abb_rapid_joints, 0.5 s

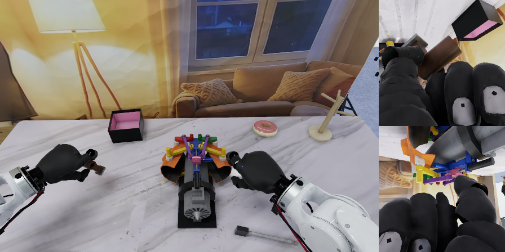R joints -105 -50 79 -119 -53 -12 5, 420 -122 211, 28 55 -79, -94 -2 -35, 24, tips -54 -113 190, -44 -147 200, -50 -116 104, -25 -109 113, -14 -106 108. L joints 99 -50 -95 -90 79 -41 20, 472 290 171, 36 -49 -79, 81 -25 52, 24, tips -18 119 208, -7 141 206, -23 116 122, -2 109 119, 11 106 111. Camera 88 -19 703, 71 2 -70, 1 -100 -2
T_ROB_R: MoveAbsJ [-104.9,-49.8,78.8,-118.8,-52.7,-11.5,4.5], vmax, fine, tool0;
T_ROB_R: g_MoveTo 24.4;
T_ROB_R: Set_thumb [-54.4,-113.3,189.7];
T_ROB_R: Set_index [-44.2,-146.6,199.9];
T_ROB_R: Set_middle [-49.8,-115.8,103.7];
T_ROB_R: Set_ring [-25.4,-108.6,112.9];
T_ROB_R: Set_little [-14.0,-106.4,107.5];
T_ROB_L: MoveAbsJ [98.6,-49.5,-95.1,-90.4,79.3,-40.7,19.7], vmax, fine, tool0;
T_ROB_L: g_MoveTo 23.5;
T_ROB_L: Set_thumb [-18.4,119.3,207.9];
T_ROB_L: Set_index [-7.3,141.0,205.6];
T_ROB_L: Set_middle [-23.3,116.2,121.6];
T_ROB_L: Set_ring [-2.4,109.3,119.1];
T_ROB_L: Set_little [11.2,105.9,111.2];

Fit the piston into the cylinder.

T_ROB_R: MoveAbsJ [-119.5,-52.0,85.4,-119.5,-52.9,-11.6,-11.0], vmax, fine, tool0;
T_ROB_R: g_MoveTo 27.7;
T_ROB_R: Set_thumb [-53.9,-113.7,189.6];
T_ROB_R: Set_index [-43.9,-146.1,199.7];
T_ROB_R: Set_ring [-25.4,-108.7,112.8];
T_ROB_L: MoveAbsJ [88.6,-40.9,-80.2,-93.0,85.4,-46.5,27.0], vmax, fine, tool0;
T_ROB_L: g_MoveTo 0.0;
T_ROB_L: Set_thumb [-18.6,119.4,207.9];
